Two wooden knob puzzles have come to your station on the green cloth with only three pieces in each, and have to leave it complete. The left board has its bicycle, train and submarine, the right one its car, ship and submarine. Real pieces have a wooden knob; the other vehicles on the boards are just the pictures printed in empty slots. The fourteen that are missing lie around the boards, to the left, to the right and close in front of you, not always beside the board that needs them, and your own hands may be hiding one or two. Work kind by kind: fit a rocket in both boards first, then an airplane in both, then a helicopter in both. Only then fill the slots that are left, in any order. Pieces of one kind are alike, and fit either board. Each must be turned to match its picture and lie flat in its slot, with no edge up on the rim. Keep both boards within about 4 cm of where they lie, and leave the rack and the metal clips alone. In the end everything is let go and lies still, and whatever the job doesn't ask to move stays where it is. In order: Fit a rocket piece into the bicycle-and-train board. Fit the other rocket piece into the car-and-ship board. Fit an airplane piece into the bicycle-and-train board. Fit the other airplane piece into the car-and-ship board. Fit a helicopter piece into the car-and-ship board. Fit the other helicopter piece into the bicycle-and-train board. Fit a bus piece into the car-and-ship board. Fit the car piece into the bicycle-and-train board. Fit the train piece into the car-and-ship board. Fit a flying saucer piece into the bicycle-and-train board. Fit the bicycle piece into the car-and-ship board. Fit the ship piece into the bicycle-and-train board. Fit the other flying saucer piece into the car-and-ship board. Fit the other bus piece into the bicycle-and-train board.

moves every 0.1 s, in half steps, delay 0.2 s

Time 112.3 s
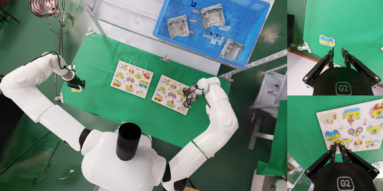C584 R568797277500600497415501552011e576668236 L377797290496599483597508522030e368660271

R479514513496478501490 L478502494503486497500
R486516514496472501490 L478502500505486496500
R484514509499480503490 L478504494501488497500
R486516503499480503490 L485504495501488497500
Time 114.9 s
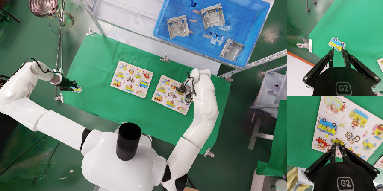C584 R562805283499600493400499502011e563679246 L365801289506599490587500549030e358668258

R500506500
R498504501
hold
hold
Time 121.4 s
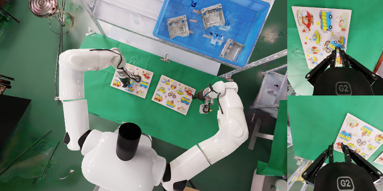C584 R584788270499600498400499501030e584665226 L466797297505599487467489406010e422664297

R518494491 L568500507515538500490
R518494491502500499500 L568500507516538502490
R516494491 L561502506516538502490
R516496491 L553504504514538503490
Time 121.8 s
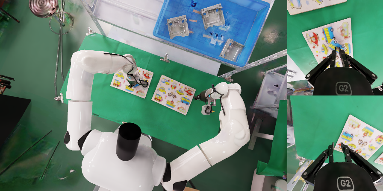C584 R587787269499600499400499501030e585665224 L479797299502600496443498418010e434662296

R511498496 L529502503508522503490
R510496494 L525506503508522503490
R512496493 L521510504508530503490
R512496493 L519510499505524502490
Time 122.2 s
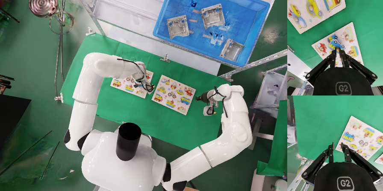C584 R589786267499600499400499501030e586664222 L488798300500600504427503432010e445662294

R510496494 L513510501503522503490
R510496494502502499500 L512512504504526505490
R510496494 L509512501504522505490
R513496495 L504514500503524503490
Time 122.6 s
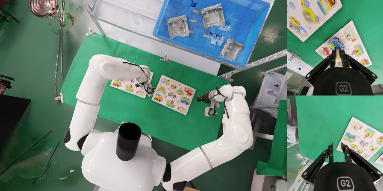C584 R591786266499600500400499501030e587664220 L491800300499600507415503447010e450663292

R515496494 L501514502504530505490
R512498493 L500512500503524503490
R510498494 L502510499503520503490
R509496494 L499510503501522504490
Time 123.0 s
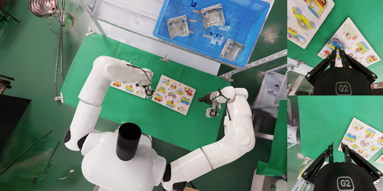C584 R592785265499600500400499502030e588663219 L492802300498599510407502463010e454665291

R507498497 L500508500501514502490
R504500499
hold
hold
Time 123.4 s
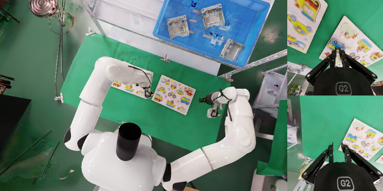C584 R594784265500600500400500502030e588663218 L492804300497599511403500474010e455666291

hold
L498502501
L499502503
L499504503
L498506501
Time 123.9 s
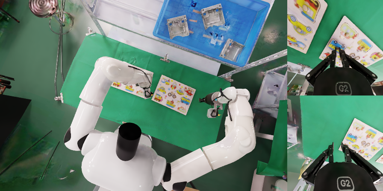C584 R594784265500600500400500502030e588663218 L492804300498599512403501474010e455666291

L498506501
L498506501
L500504500
hold
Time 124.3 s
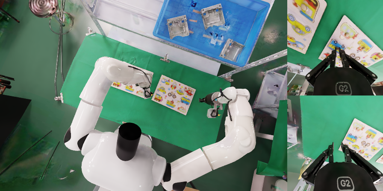C584 R594785265500600500400500502030e588663218 L492805300498599512403501474010e455667291

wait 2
L501500502500498500521
L501500502500498500521
L500498500500500500518
L499496498500500500506
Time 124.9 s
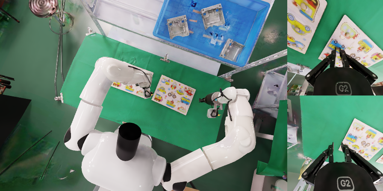C584 R594785265500600500400500502030e588663218 L492805301498599512404501474019e455667291

L499484498
L500474500
L501454502
L498442501
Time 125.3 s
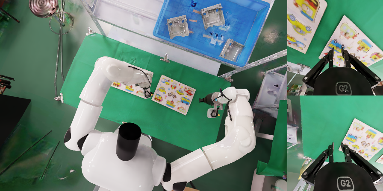C584 R594785265500600500400500502030e588663218 L492804300498599512403501474030e454666291

L501434502498500501500
L498436501
L501446502
L498456501502498499500
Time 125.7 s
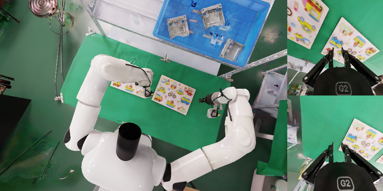C584 R594785265500600500400500502030e588663218 L492793300497599511403500474030e453658290

L497476499
L498490501
hold
hold
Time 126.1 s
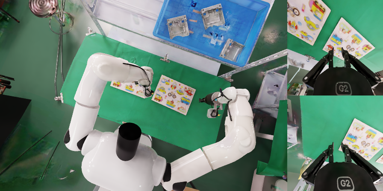C584 R594785265500600500400500502030e588663218 L492786301498599512404501474030e451653289

hold
hold
hold
hold
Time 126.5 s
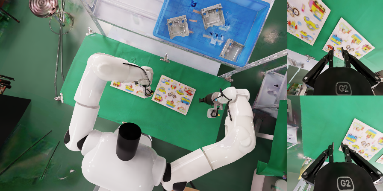C584 R594785265500600500400500502030e588663218 L492786300498599512404501474030e451653289

hold
hold
hold
hold
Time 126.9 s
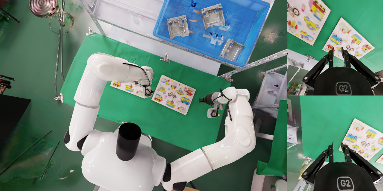C584 R594785265500600500400500502030e588663218 L492786300498599512404501473030e451653289

hold
hold
hold
hold
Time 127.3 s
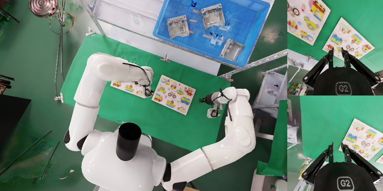C584 R594785265500600500400500502030e588663218 L492786301498599512404501473030e451653289

done
